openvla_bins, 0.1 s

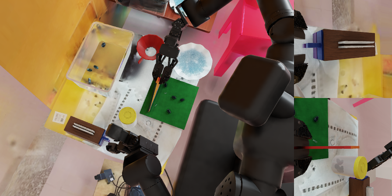R 54 -77 1312, -32 92 23, -93 -35 11, 4. L -145 174 1241, -57 2 82, 39 -88 29, 27. Camera 1317, 0 -31 -95

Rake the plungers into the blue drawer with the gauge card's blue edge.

128 128 128 128 128 128 0 128 128 128 128 128 128 86
